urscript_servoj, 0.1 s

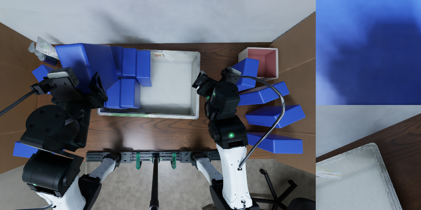R joints 10 86 95 -47 17 27, 427 -229 360, 80 -16 -58, -34 -92 -21, 92. L joints -17 90 127 -63 -20 -11, 390 197 500, 91 10 -41, 12 -99 3, 68. Camera 289 -12 867, 6 0 -100, -1 -100 0
servoj([0.1728, 1.5020, 1.6643, -0.8122, 0.2900, 0.4789]) # right
rq_move(3) # right
servoj([-0.2972, 1.5656, 2.2183, -1.0984, -0.3491, -0.1977]) # left
rq_move(68) # left

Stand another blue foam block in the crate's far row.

servoj([0.0721, 1.4624, 1.5859, -0.8492, 0.2822, 0.4123]) # right
rq_move(0) # right
servoj([-0.4509, 1.5296, 2.2487, -1.1387, -0.4601, -0.2881]) # left
rq_move(102) # left
